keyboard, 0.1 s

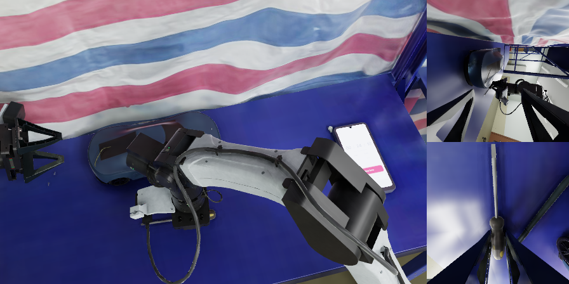R -45 818 307, 2 100 -1, -12 1 99, 25. L -304 728 409, 93 25 25, 24 -97 8, 78. Camera 833, 0 86 50, 100 0 0

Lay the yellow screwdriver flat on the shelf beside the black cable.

R> r3 z18
